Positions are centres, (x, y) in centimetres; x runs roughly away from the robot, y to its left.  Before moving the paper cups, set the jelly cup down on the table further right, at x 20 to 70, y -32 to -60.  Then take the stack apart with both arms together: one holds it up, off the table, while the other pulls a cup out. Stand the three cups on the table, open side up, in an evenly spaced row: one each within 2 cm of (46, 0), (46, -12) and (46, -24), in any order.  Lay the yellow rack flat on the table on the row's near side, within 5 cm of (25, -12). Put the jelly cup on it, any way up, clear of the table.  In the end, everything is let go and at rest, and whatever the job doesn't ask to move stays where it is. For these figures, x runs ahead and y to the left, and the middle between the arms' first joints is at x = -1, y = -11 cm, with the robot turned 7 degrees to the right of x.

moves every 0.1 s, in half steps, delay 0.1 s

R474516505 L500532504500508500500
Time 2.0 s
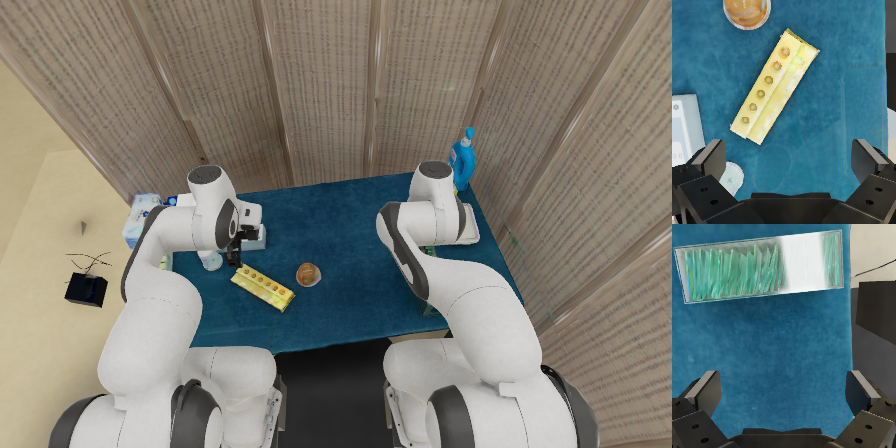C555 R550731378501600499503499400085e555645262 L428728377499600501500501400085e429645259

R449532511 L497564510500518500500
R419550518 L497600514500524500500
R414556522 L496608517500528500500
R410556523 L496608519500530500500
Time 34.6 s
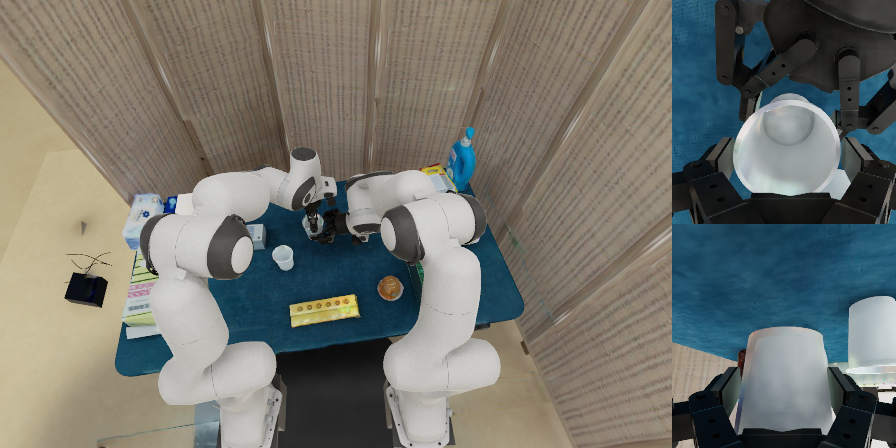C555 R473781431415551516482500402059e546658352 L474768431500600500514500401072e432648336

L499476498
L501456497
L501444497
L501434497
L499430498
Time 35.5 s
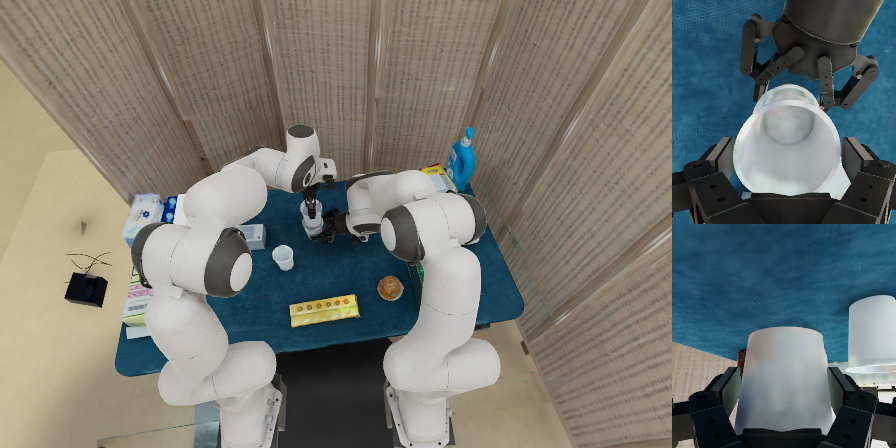C555 R473781431415551516482500402059e546658352 L474747431500600500515500401072e433644326

L499504498
hold
hold
hold
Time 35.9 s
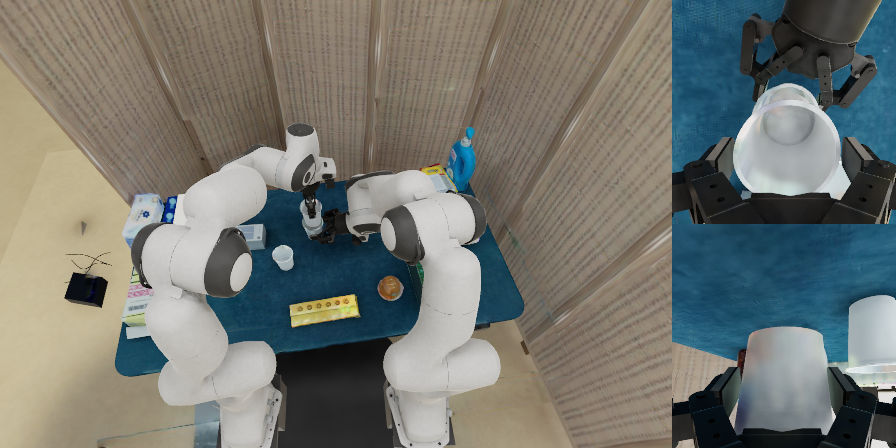C555 R473781431415551516482500402059e546658352 L474747431500600499515499401072e433644326

hold
R502512476500504500490
R506526453500508500490
R507536433500510500490
R507532435503512501490
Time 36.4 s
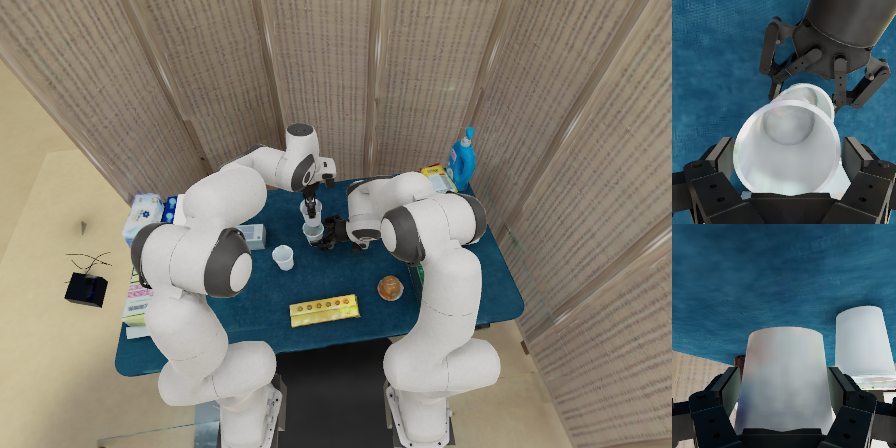C555 R473785424416551518478499402059e546657351 L474747431500600499514499401072e433643326

R506534448503510501490
R505538457502508499490
R502538482
R499536496
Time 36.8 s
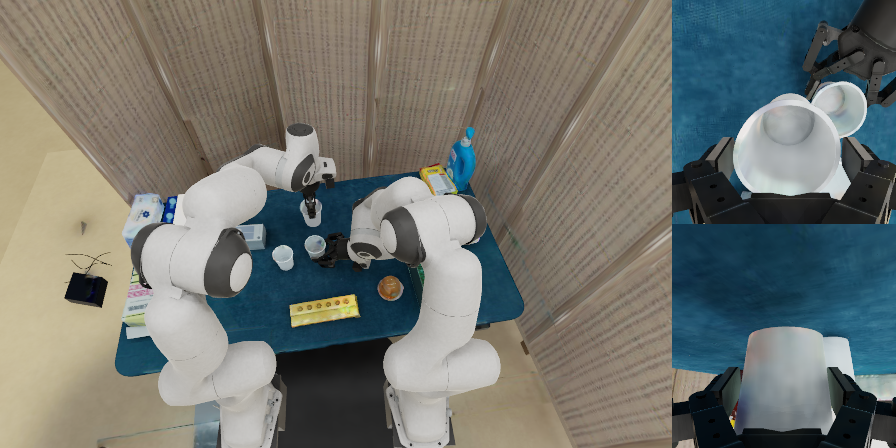C555 R475792414417551524472500404059e545657351 L474747431500600499514499401072e433643326

R499528503
R500520504
R499508503501500502526
R496502501501500502526
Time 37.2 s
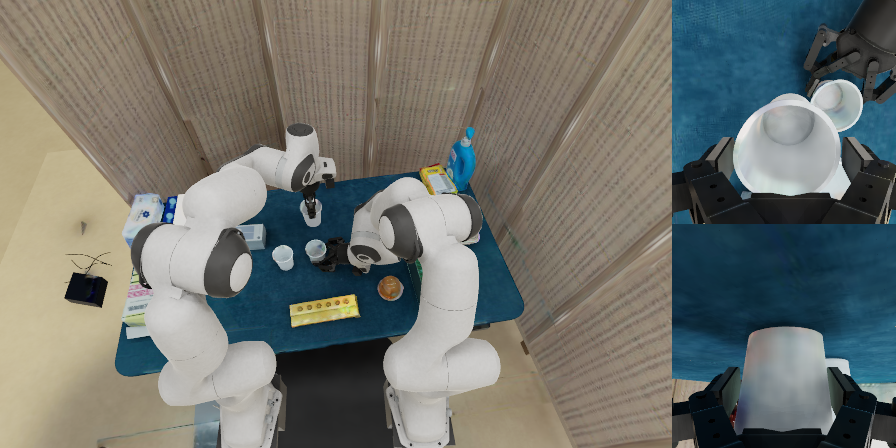C555 R475797414417551524472500404059e545661355 L474747431500600499514499401072e433643326

R498502501500500500526
R499500503500500500518
R524482495500502500509
R551466487
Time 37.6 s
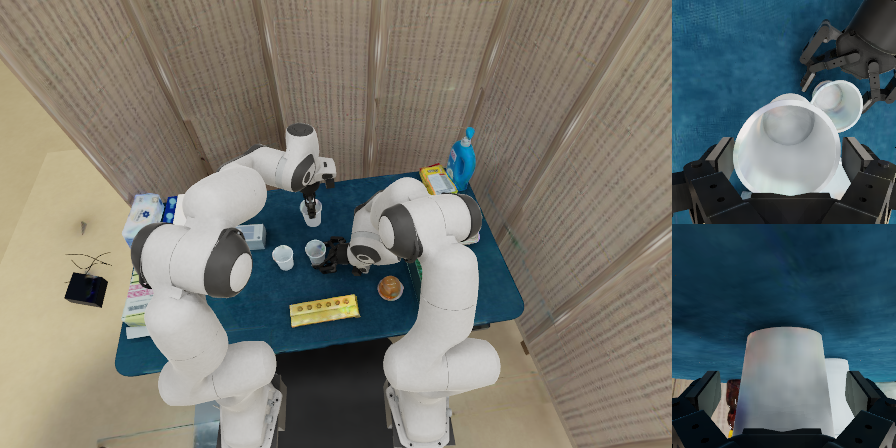C555 R475797413417551524472500404085e546660353 L474747431500600499514499401072e433643326

R580450474500498494500 L526508490
R590448466498496488500 L550516481
R591458459493496475500 L577524471
R594468454491496465500 L577526471
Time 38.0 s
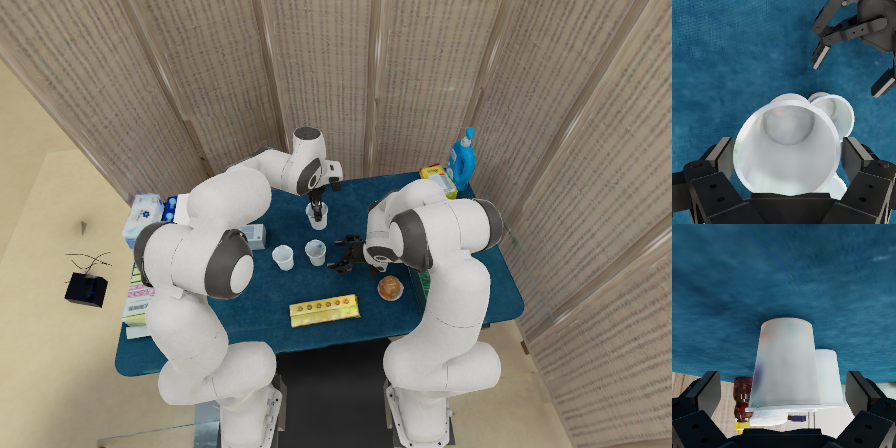C555 R491789408421557524472501404085e549650342 L481749428501600499514499401072e435644326

R591482453487494456500 L580536469
R589490451486494452500 L586544467
R586496450487494449500 L577566473
R586492450487494449500 L561580479
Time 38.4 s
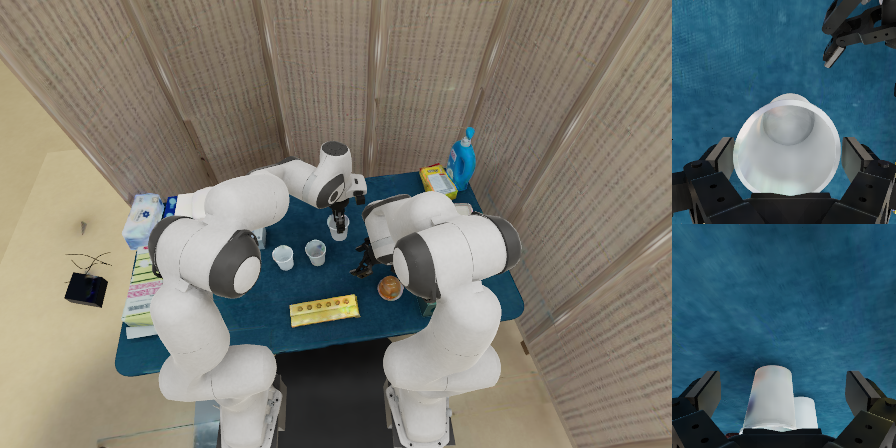C555 R511786399444581516476502403085e549642324 L499757420500600499514499401072e438646330

R587492452485494450500 L529590493
R589492453485494448500 L515588499
R585494455488496451500 L504572505
R586494457488496451500 L501564504
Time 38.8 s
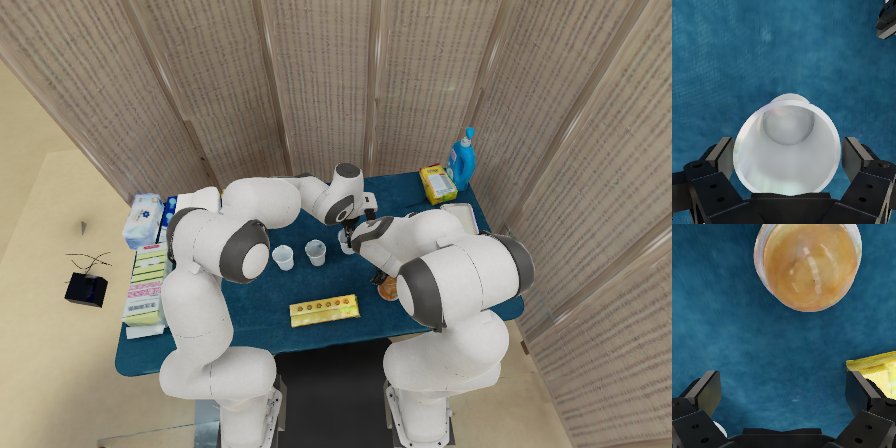C555 R528784390474596506481501402085e548638312 L506775417501600499514499401072e440651339

R569494463491496459500 L501550504
R555494471492498467500 L499544503
R529496487496500484500 L500530504
R507498497 L501522502
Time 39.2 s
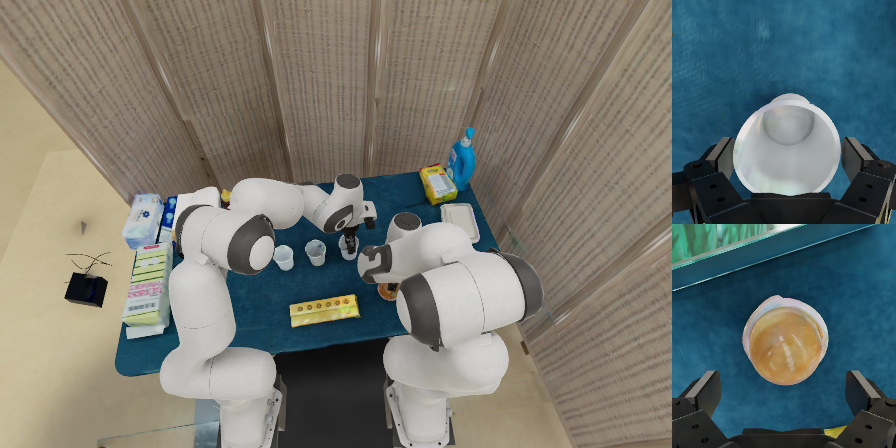C555 R541783383499600501483500401085e548637304 L506785418501600499514499401072e441655344

L501510502503500501514
L501504502503500501513
L499502503501500502513
L499502503501500502506
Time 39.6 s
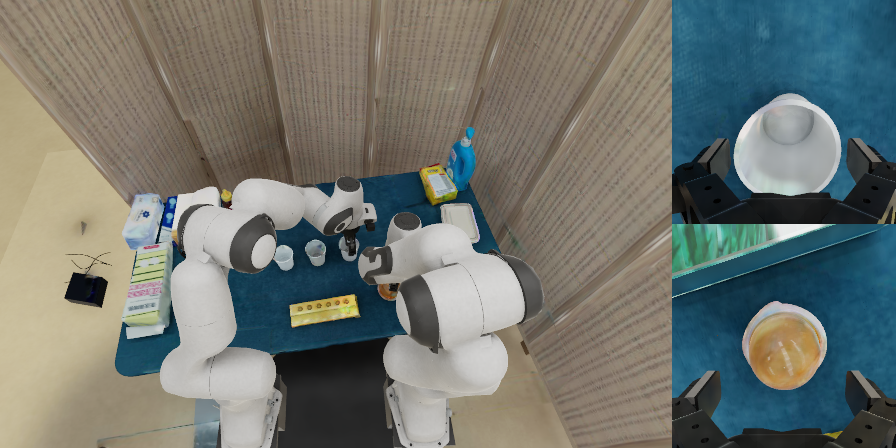C555 R541783383500600500483500401085e548637303 L506786418501600500514500401082e442656345

hold
hold
hold
hold
hold
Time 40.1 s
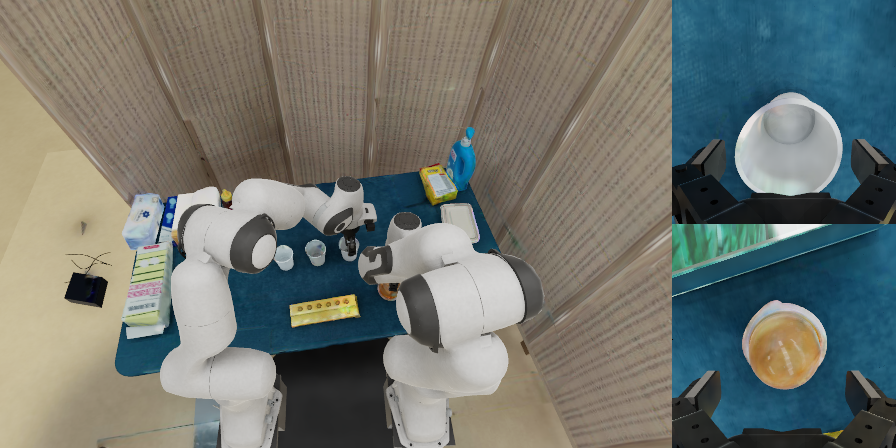C555 R541783383500600500483500401085e548637304 L506787418500600500514500401085e442656345

hold
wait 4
R500526500 L497468499
R500554500 L497436499
R503572501 L466414489
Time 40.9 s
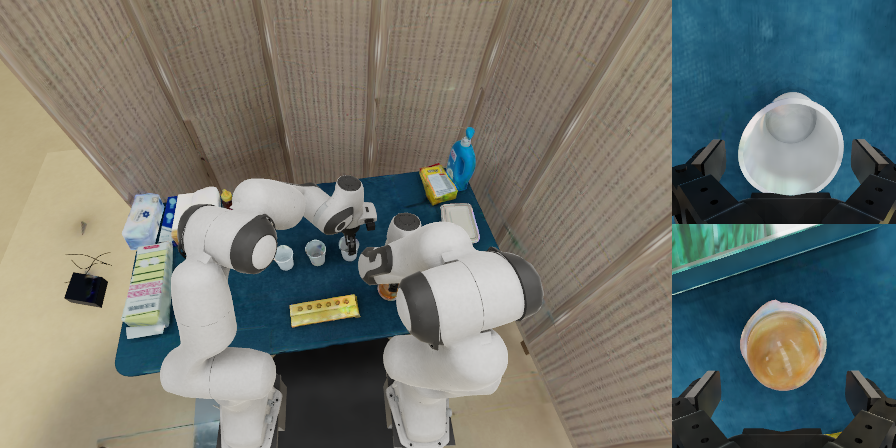C555 R541786383499600500483500401085e548638307 L506783418500600500515500401085e442655343

R505566502 L434420478
R503544503 L394460470
R501530504 L382486466
R501514502502500499460 L379498463
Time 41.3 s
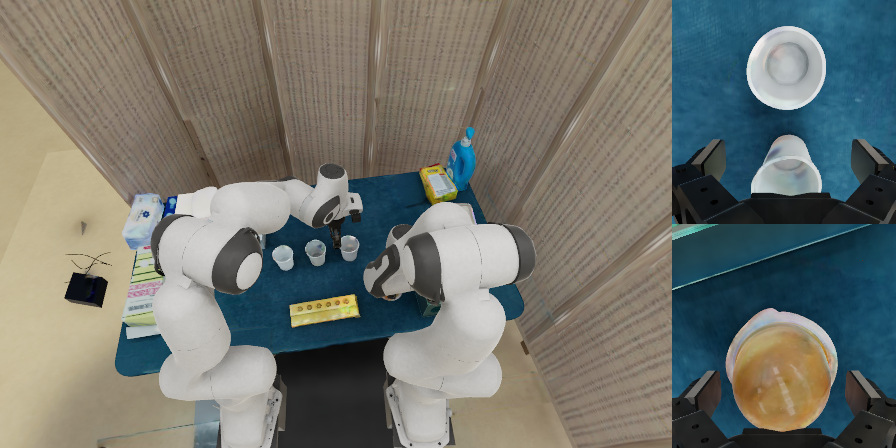C555 R542798382499600500483499401085e553641323 L490770415499600500515500401085e438645329

R499504503502500499460 L380494464
R498498501502500499460 L380488466
R498498501500500500460 L382490466
R499500498500500500460 L382492466
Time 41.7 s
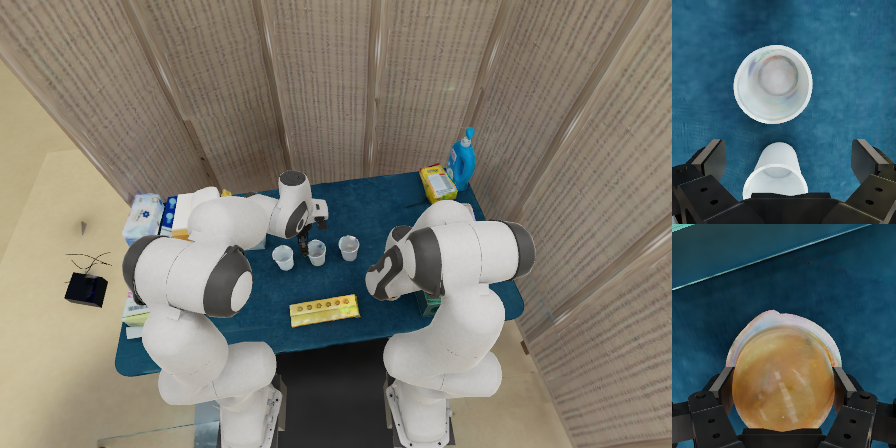C555 R542799383500600500483500401062e553642326 L464769408499600500515500401085e435640315

R499500498500500500460 L378492467
R497470497500498500460 L379492469
R492438497 L381492468
R456430487501494497490 L383492467
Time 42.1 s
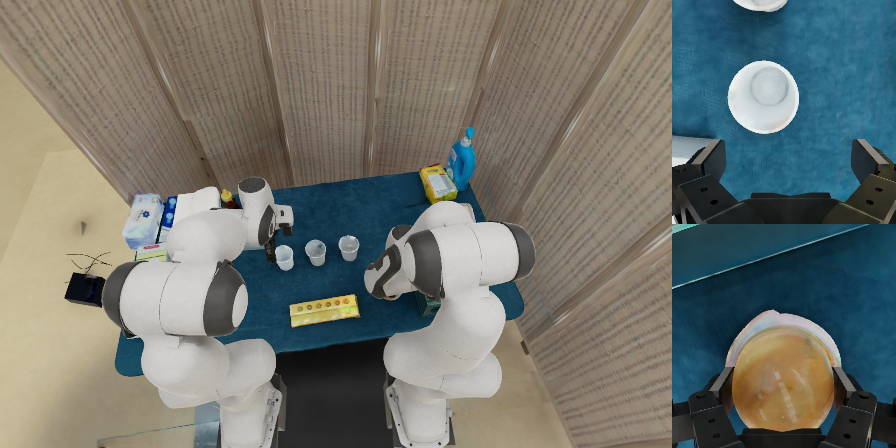C555 R541797383499600500484500401062e552641322 L439767401500600500515500401085e434638304

R420450475499488498490 L383492467
R393486466500484500490 L394494470
R398496473501484502490 L406494473
R399496476502484499490 L433494481
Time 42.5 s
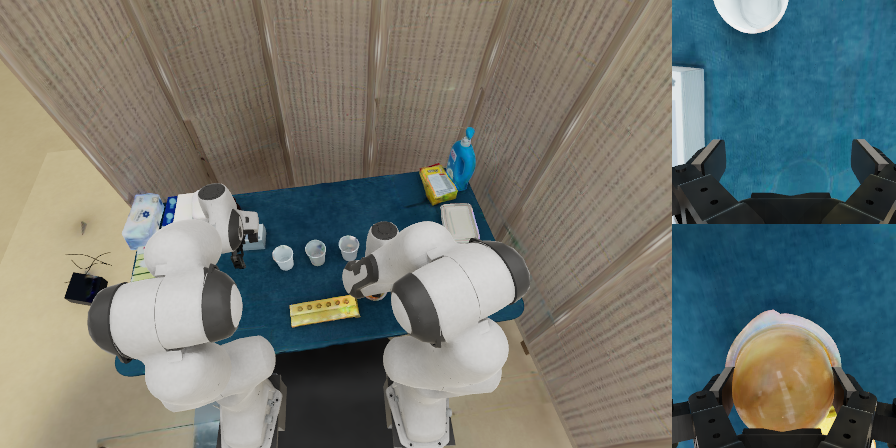C555 R524788378500600500494500400062e545638308 L415765396500600500515500401085e432637299

R394496474500484500490 L447496484
R394496474500484500490 L475498490
R396498475500486500490 L492500495
R405498476502486499490 L504500499
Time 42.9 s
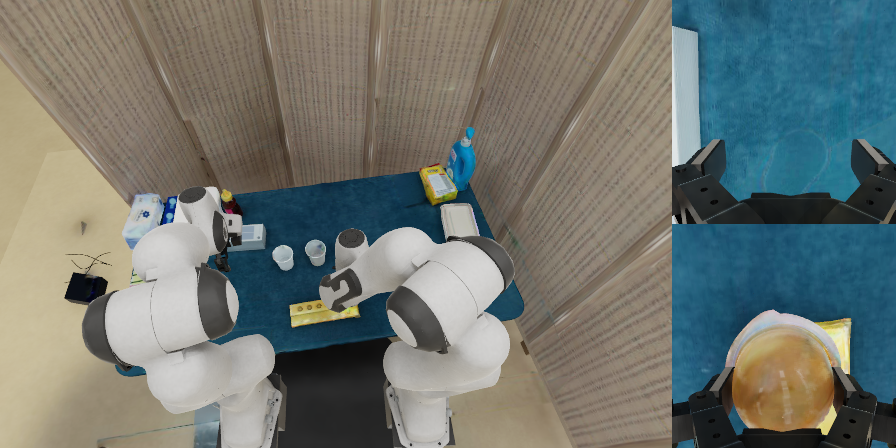C555 R502788372499600500507500400062e542639308 L406765393500600500514500401085e431637298

R410498478499486498490
R432498485501490497490
R447498490500494500490
R479500495
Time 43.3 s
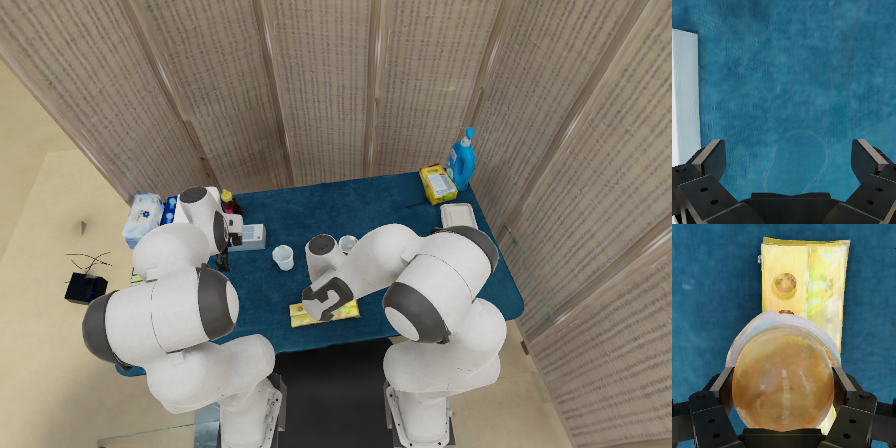C555 R485787367500600500516500401062e539640312 L406765393500600500514500401085e431637298

R496500500
hold
hold
hold
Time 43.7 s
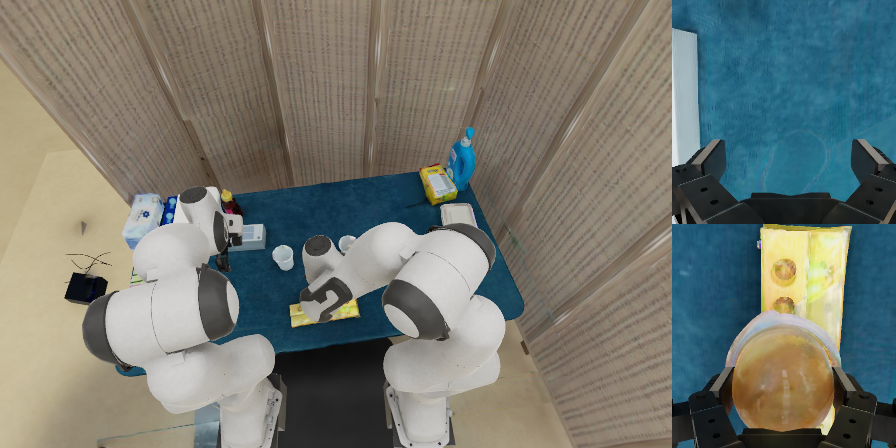C555 R483787367499600499517500401062e539640314 L406765393500600500514500401085e432637297

hold
R503510501
R503520501
R503526501
R501520504
R501508504
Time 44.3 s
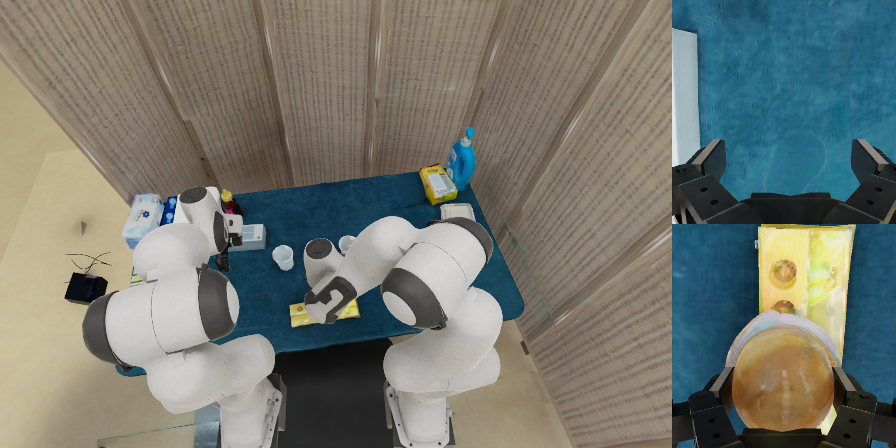C555 R484791367499600500516500401062e539641318 L406765393500600500514500401085e432637297

R498508501
R499512498
R500518500
R501514502
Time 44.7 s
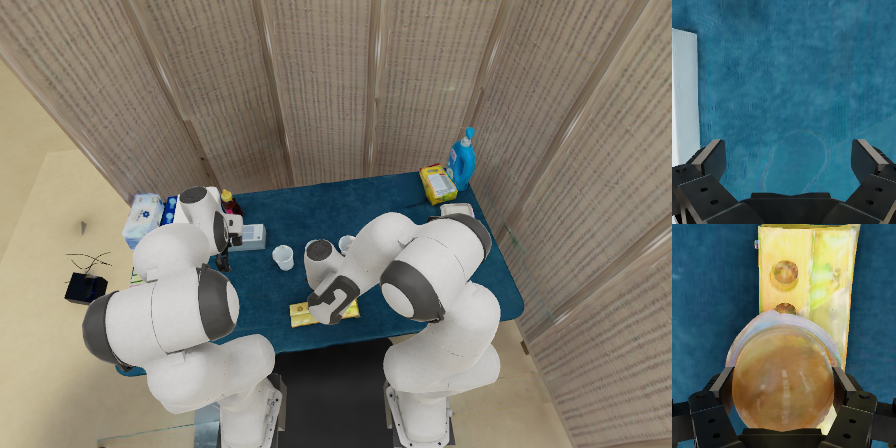C555 R484793367500600500517500401062e539642321 L406765393500600500514500401085e432637297

R499506503
hold
hold
hold
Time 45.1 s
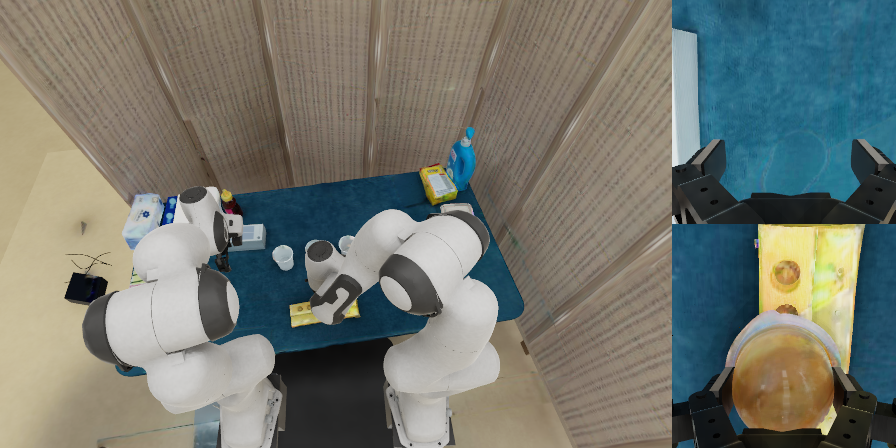C555 R484795367499600500517500401062e539643324 L406765393500600500514500401085e432637297

hold
hold
R500498500502500499523
R500498500502500499523
R500500500500500500523
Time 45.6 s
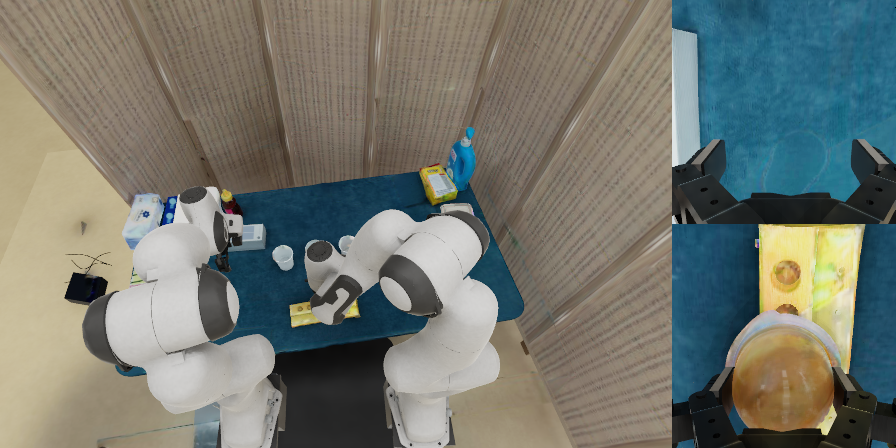C555 R484794367500600500516501401066e539643324 L406765393500600500514500401085e432637297

R502502499500500500516
R501478497498500501506
R501454497
R503426497
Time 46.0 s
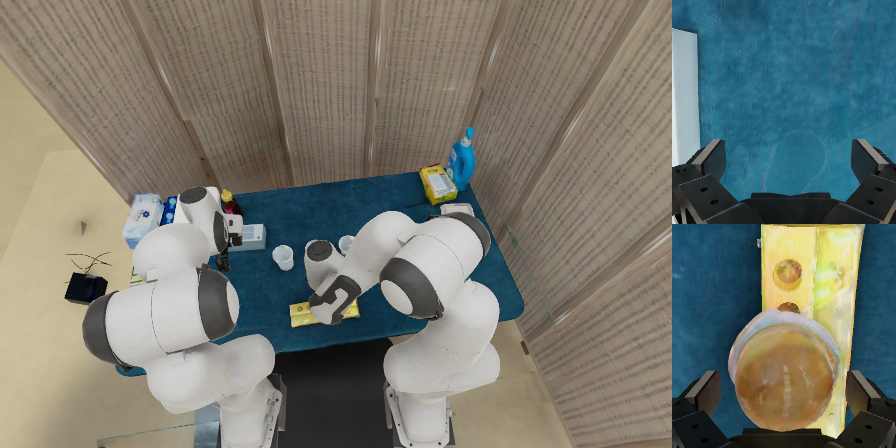C555 R484792368499600500516501401085e539642319 L406765393500600500514500401085e432637297

R502420493
R500428494
R500436496
R502452499
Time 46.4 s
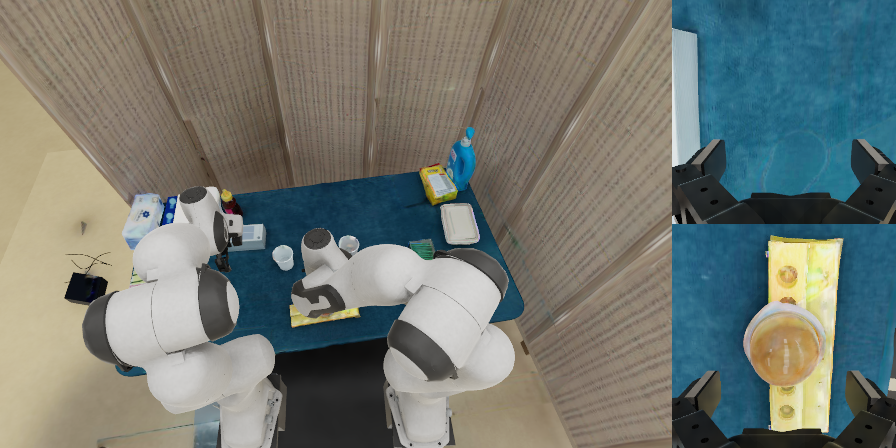C555 R484776367500600501516501401085e540638298 L406765393500600500514500401085e432637297

R503462497
R500484496
R500498496
R501506497
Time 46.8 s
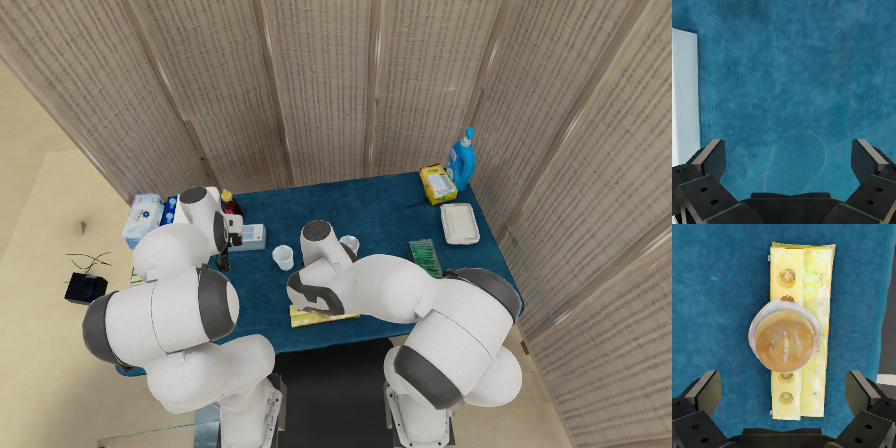C555 R484769367500600501516501401085e541638290 L406765393500600500514500401085e432637297

R500504500
hold
hold
hold
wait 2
